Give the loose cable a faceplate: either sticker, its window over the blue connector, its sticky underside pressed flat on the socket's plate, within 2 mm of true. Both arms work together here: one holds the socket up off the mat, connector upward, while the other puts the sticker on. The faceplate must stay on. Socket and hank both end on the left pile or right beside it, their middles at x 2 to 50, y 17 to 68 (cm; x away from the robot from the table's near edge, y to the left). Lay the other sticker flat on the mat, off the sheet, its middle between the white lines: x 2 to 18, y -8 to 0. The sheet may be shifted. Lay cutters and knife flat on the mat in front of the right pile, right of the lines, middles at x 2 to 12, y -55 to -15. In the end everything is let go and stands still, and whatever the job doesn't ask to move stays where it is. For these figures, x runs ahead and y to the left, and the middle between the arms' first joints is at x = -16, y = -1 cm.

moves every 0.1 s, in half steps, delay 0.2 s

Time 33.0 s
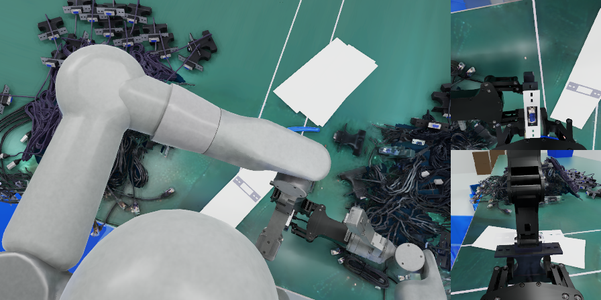C569 R535737302412514545545500589041e583691202 L535728303509599495411510544022e459630322

L501504497e499516503
L501506497e499516503
L501506497
L503508501
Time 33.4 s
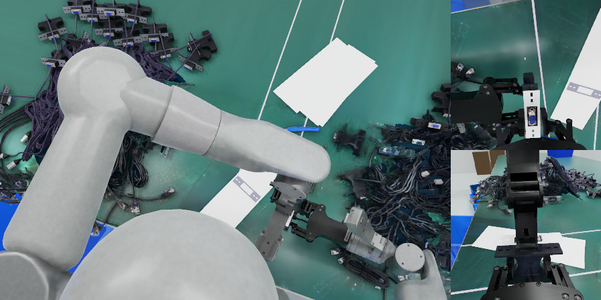C569 R535737302412514545545500589041e583691202 L535730303509599495411510544022e459632322

L502510499
L501512497
L501510497
L502508499
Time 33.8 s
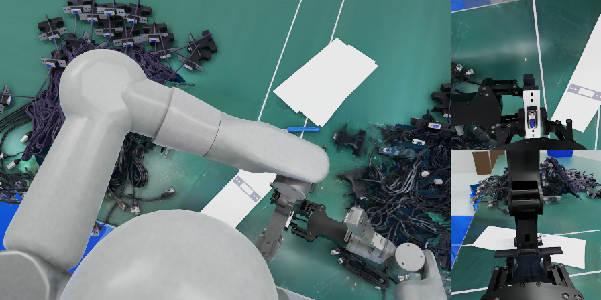C569 R535737302412514545545500589041e583691202 L535731303509599495411510544022e459633322

L502508499
L500508500e500518500
L500506500e498518501
L500504500
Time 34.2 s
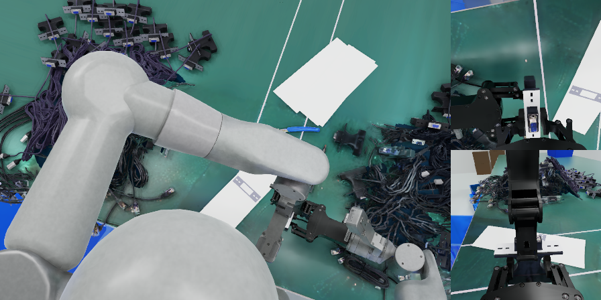C569 R536737302412514545545500589041e583691202 L535733303509599495411510544022e459635322

L500500500
hold
hold
hold
L500502500
hold
L500504500
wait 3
L500502500500500500514
L500502500500500500512
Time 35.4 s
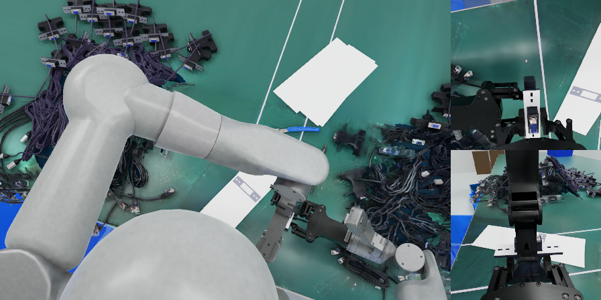C569 R536737302412514545545500589041e583691202 L535733303509599495411511544022e459636322

L500500500500500500508
R502506499
R502506499
R502504499
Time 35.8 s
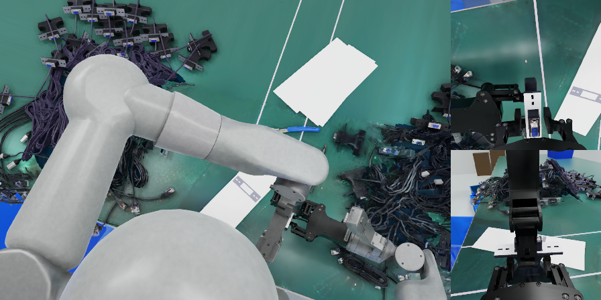C569 R535736302411513544545500589041e583691202 L535733303509599495411510544032e459636322

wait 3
L498486501
L498470501
L490454507500498500500
Re521484508 L482446510498494501500
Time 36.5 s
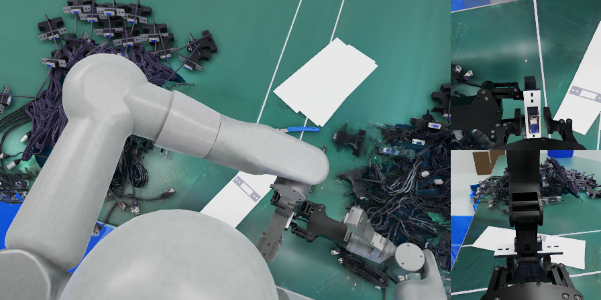C569 R535737302411513545545500589041e584691202 L535731303509599495411510544032e457634323

R505478498e534468498 L467452523496486502500
R513454494 L453460533495478502500
R505464498 L467478523496486502500
R507460497499502498490 L470486522496488500500e470472502
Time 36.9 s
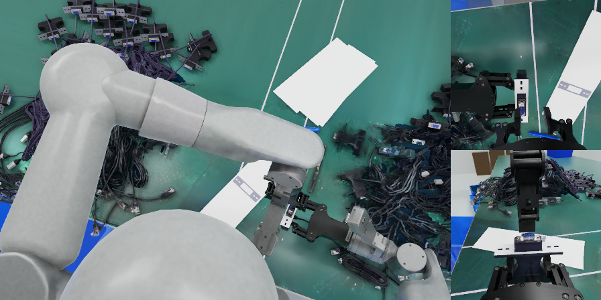C569 R537732302412514545545500589041e587686201 L528721308508599493406510533032e450629324

R509440496 L458488525494482501500e461468502
R513428494499504498490 L450486539495478504500
R511430491e535442476 L453486532495478504500
R510430489499502498490 L452488530495478502500
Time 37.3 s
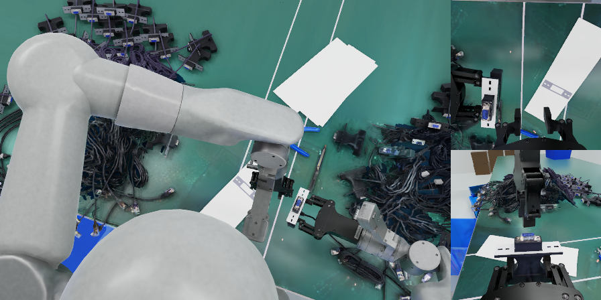C569 R539722302413515547547500588041e592680198 L521719312509599490403511522032e442625325

R512432493 L452488530493478503500
R506456493500502500490 L468492521495486502500e476476495
R507456495500504500490 L468492521496488502500e478470494
R507440495 L457490527497482503500
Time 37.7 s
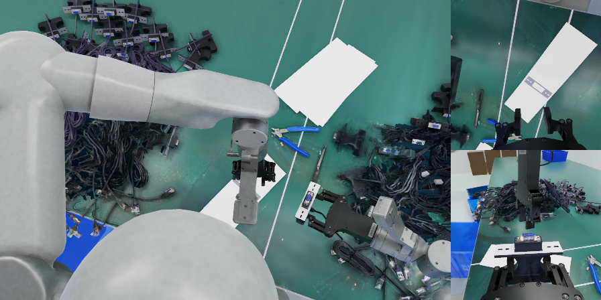C569 R541709301414516548548499588041e597669194 L513717317509599486401510507032e433623326

R508430494499502498490 L453488532495478502500
R503458497 L469492518496488502500
R496460502497502497490 L467492519496488502500
R491442510497506499490 L456490524493482503500e468480492
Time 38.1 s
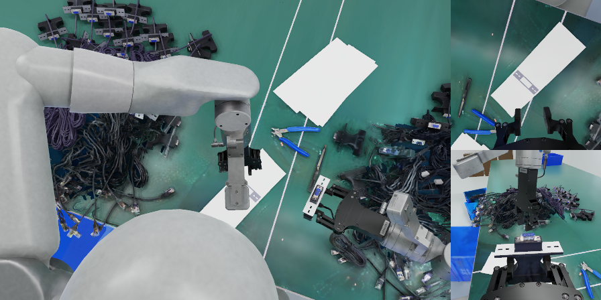C569 R543696300415517550550499586041e601658192 L504714323509598484401508494032e426619324

R491434508499506498490 L453488532493478503500e467478488
R481442512497504497490 L452486536495478504500
R472446521497504497490e503484503 L450488535495478502500
R472442525499506498490e502502504 L455490531495478502500
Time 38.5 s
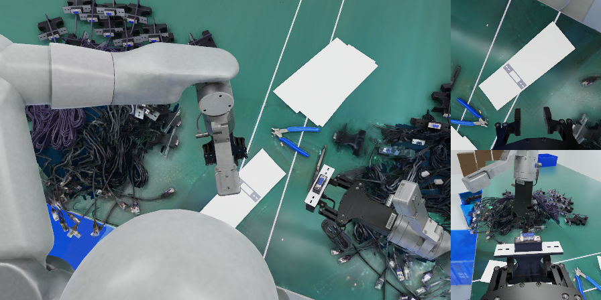C569 R541686303417519553554500584041e603652192 L496712327509598481402506481032e420617323

R462452534501506502490 L454490529495478502500
R450466539501506502490 L451488532494478501500e468484486
R450464539503504503490 L456490530494480501500e472482486
R447472538503502503490 L461490530496482500500
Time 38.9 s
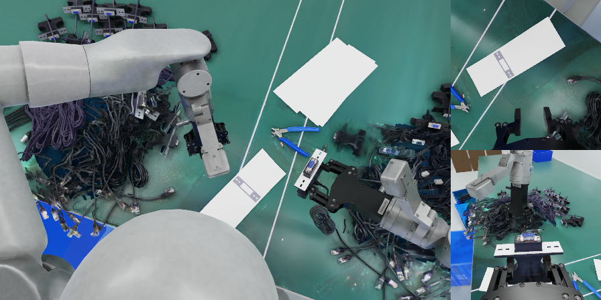C569 R533677311420522556558500581041e603658195 L486710334512597477407503464032e411616320

R440484543503504503490 L458492525495482498500
R434484544 L457492526497480497500
R455486526 L472496516497488499500
R456488528502502504490 L474496516497488497500
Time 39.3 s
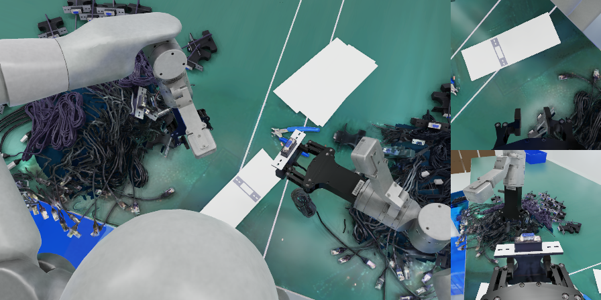C569 R523675319422521558560500580041e600670204 L478708339516596476412503452032e405616318

R447498538 L467496519495484493500
R433492540502502504490 L458496523495482493500
R455490526 L471498515498488496500
R454494524e474536544 L473498514498488496500
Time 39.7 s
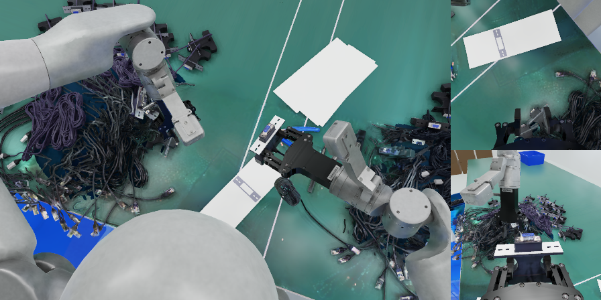C569 R514675326424521561562499578041e595679214 L472708343522594476418505443032e399617315

R446500537500502500490e466542556 L468496516498484495500
R431494543500502504490 L461496521495482493500
R452492525 L474498516498488495500
R454494524501500502490 L474498516498488496500
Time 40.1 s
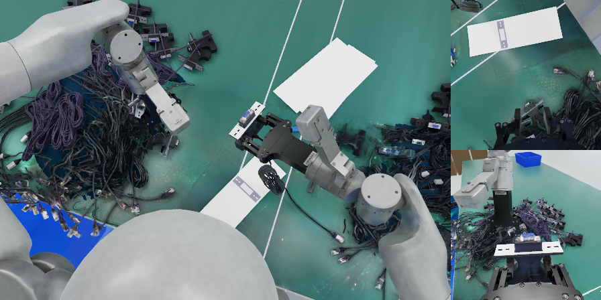C569 R506675333425521563564500577041e590685222 L467707346528593477424507436032e394619312

R447500538500504500490 L468496516498486495500
R433498540 L463496520495484493500
R451496523 L475498513496490495500
R454496524501500502490 L475500513498488496500
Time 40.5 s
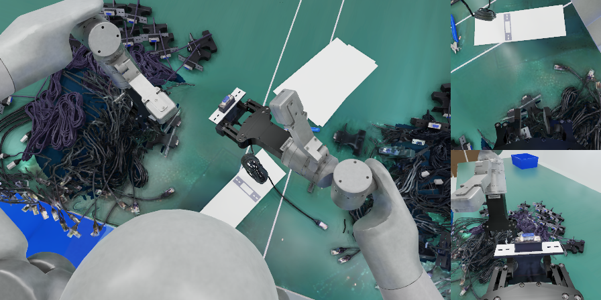C569 R496675341426521564566500576041e583690234 L460706350534591478431508428032e388621309

R446502537500504500490 L467500514496486495500
R432500539 L461496521495482493500
R451496523 L475498513498488496500e481518486
R452496525500500500490e458510534 L474500511498490496500e481518486
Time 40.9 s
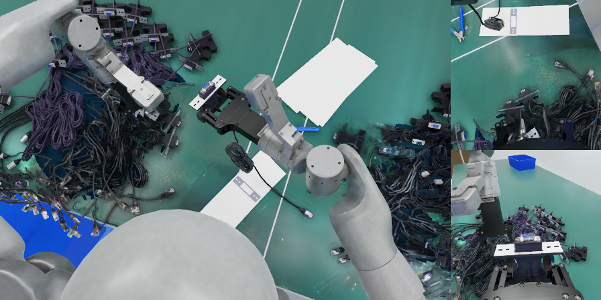C569 R486675348428521566567500574041e575693242 L454706354540590480439509421032e385623306

R445502535500504500490e446512541 L471498515497486493500
R431498537 L463498520495484493500
R431502537498500501490 L463496520495484493500
R430500539 L461496521497482493500
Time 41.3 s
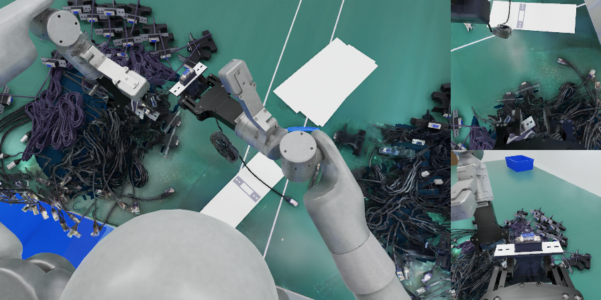C569 R478675355429521567569500572041e567694250 L449705357544588482446510416032e381625304

R436500532500500500490 L464498518497484493500
R437502532 L464498518496484495500
R434504533 L462498519496484495500
R440502528502500499490 L465500515496484495500
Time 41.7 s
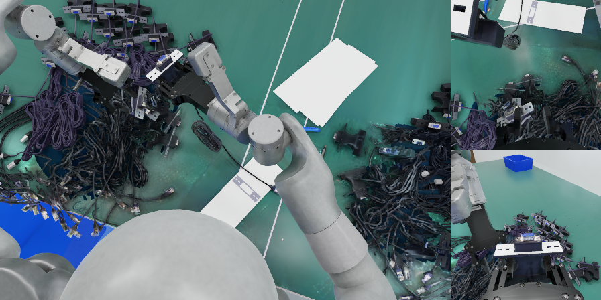C569 R465676364430521568570501571041e556692259 L442704362551585486459510409032e378627301

R441500530 L465500515495484493500
R435504535 L462500519495484493500
R441502530499500498490e472468541 L466500517498486495500
R442508527e476464539 L464500518498484495500
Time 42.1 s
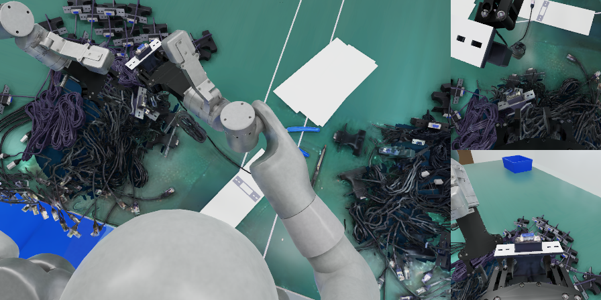C569 R454677372431522569571501571041e548689266 L435703366557582490470509405032e377629299

R440514533500500496490 L459498520495482493500
R456512519 L471500513496488495500
R472526501498500496490 L471500513498488495500
R481550497495502493490e506488508 L462498519497484493500
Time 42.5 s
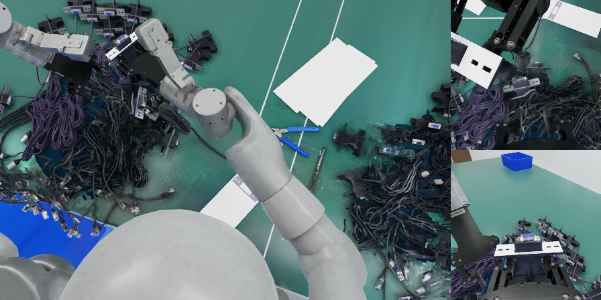C569 R445680377432524569571500570041e543684271 L428703369561579495481508402032e376630298

R490568482492498491490e519492505 L457498521496482495500
R508566474494496487490 L462498519496484495500
R514556477493498490490 L473498514498488495500
R513556466492496491490 L474500511498490496500
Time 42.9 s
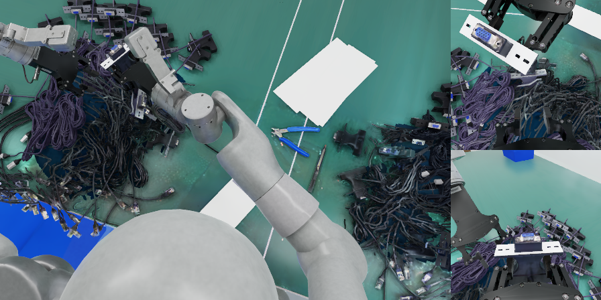C569 R444691374433531567571500571041e544684271 L421702374565576500493507400032e375631298

R519558459488494488490 L475498513496488495500
R521560458488494488490e541498493 L473498514496488495500
R520556456490494487490e540494496 L476500510498490496500
R524558455490494482490 L481500511498492496500
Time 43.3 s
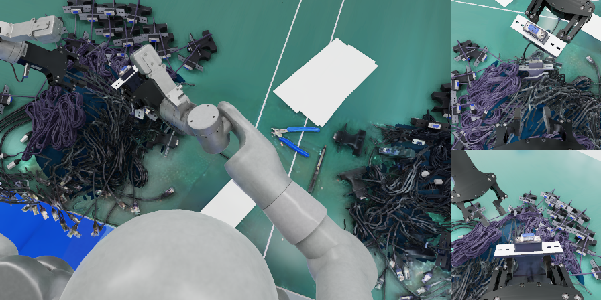C569 R447702366433541562568501573041e549685269 L416701376567574504501505400032e376632298

R523556453489494485490 L479498511498490496500
R518556451486492484490 L481500511497492497500
R516562447486492482490 L481498511498492496500
R514558446488494481490 L481500511499492498500
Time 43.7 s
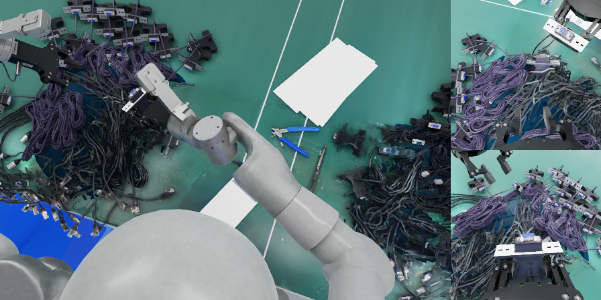C569 R451711358435552555565500576041e554686268 L412701379568573508508503400032e376632298

R511558445486494482490 L485498506499494498500
R508560444485492480490 L489500505499496498500
R511560445485492480490 L491500504499496498500
R507536466493496488490 L496500502
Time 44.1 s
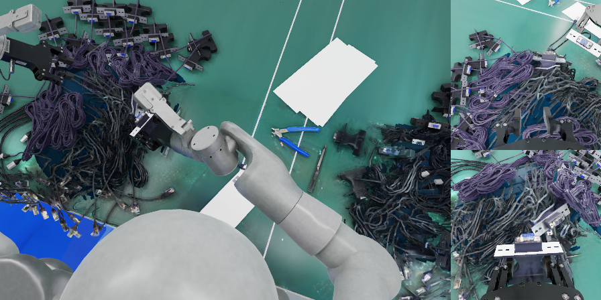C569 R454723346441567545561500580041e555686267 L409701381569572511513503401032e376633299

R507540471492496486490 L498498501497498499500
R508558457487494480490e502484514 L495498502
R505560456487494480490e499482518 L495500502499498498500
R510560467489496479490 L497500503
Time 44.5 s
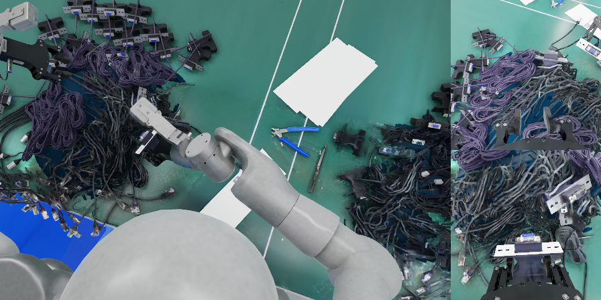C569 R455731339446575538558501581041e555686268 L408701381569571511515502401032e376633299

R510564467486496478490 L496500502499498498500
R506560469487496480490 L496500502
R504536483493496488490e494478520
R503530486493496490490e498474520
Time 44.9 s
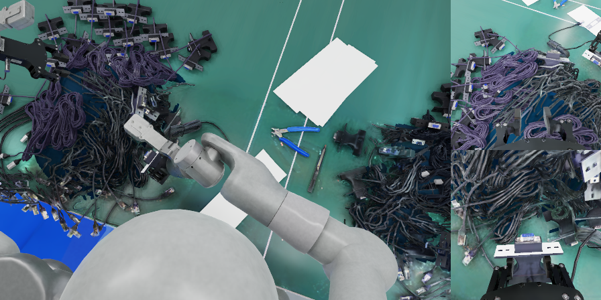C569 R456743332457586528556501583041e552683271 L407701382570571512516501401032e377633300

R512530493496498486490
R508530488495498489490 L500500500
R506528489496498491490
R506526489497498493490e496478517 L500500500500498500500
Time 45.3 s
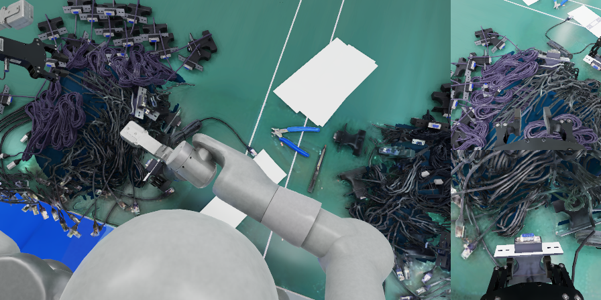C569 R457748330463590524555500584041e549680274 L407701382570571512516501401032e377633300

R505520491497498493490e500472520
R512516501500500491490 L498498501
R508516499499500494490
R508520492498498495490e497482514
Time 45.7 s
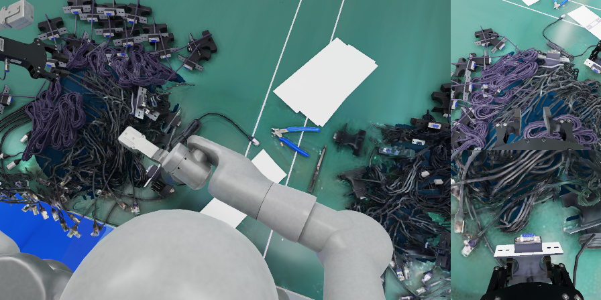C569 R457750329465591522554500584041e548678276 L407701382570571512516501401032e377633300

R508520492497498493490e498476516 L498500501
R512510501501500493490
R507506501
R508508499
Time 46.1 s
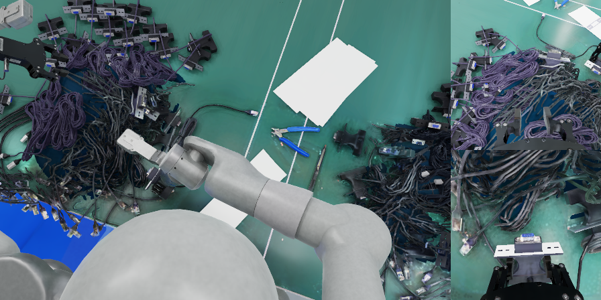C569 R457752328468592521554500584041e547676277 L406700382570570513517501401032e377633300

R507508497
R507508497
R505508498
R504504500
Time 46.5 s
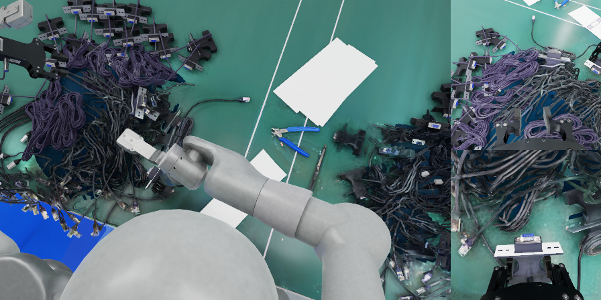C569 R457753328468593521554499584041e547675277 L406701382570571513517501401032e377633300

R504502500
R503502501
hold
hold
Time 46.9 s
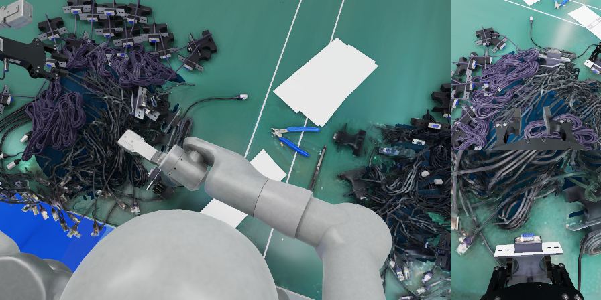C569 R458753328469593521554499584041e547675277 L406701382570571513517501401032e377633300

hold
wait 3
R500504500
R500510500
R502510499
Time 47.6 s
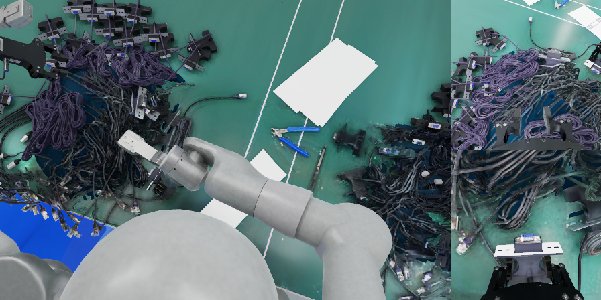C569 R458754328469593521554499584041e547675278 L406701382570571513517501401032e377633300

R501510497e501486508
R499510498e500484511
R503508503
R504510500
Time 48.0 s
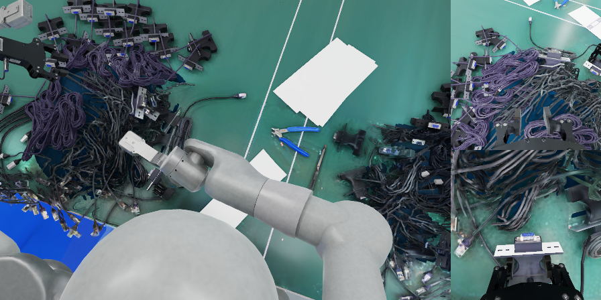C569 R457755328468593521554500584041e547674278 L406701382570571513517501401032e377633300

R504510500
R504512500
R504512500
R500500500
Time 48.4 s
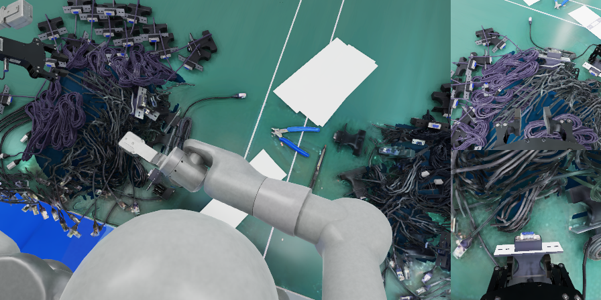C569 R457756328468592521554499584040e546673279 L406701382570571513517501401032e377633300

R500500500
hold
hold
R500500500501500502521
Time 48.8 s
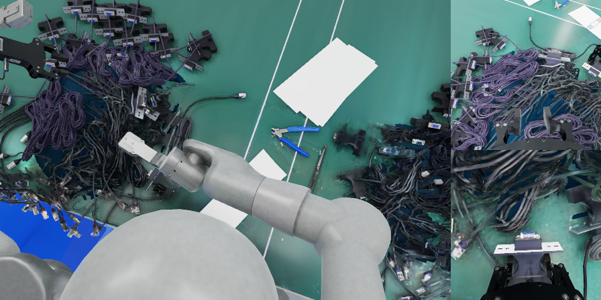C569 R457757328469593521554499584040e546674279 L406701382570571513517501401032e377633300

R500500500501500502521
R501500497500500500518
R499500498500500500505
hold
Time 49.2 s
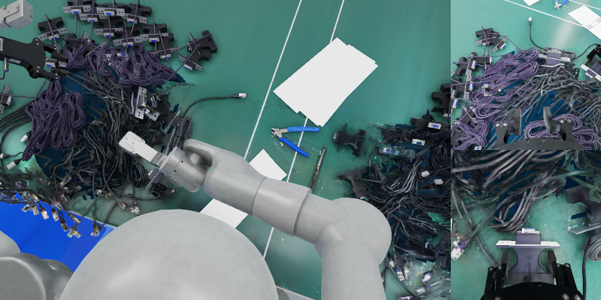C569 R457757328469593521554499584058e546674279 L406701382570571513517501401032e377633300

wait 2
R503484497 L519506488502506504500
R507470495 L536510473501512506500
R514462498 L551512462501514508500
R520460502 L555514461502516510500
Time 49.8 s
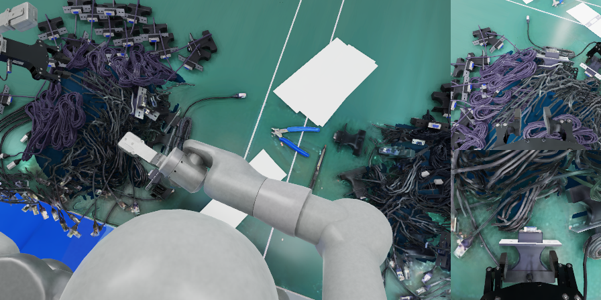C569 R458753327468592521554499584059e548673279 L411702378567573509511502401032e375633298

R521462504e529466511 L555510461501516508500
R530464509501498502500e537454514 L553512462501516508500
R546466521 L554514459502516510500
R553468522504498500500 L556514458502516510500
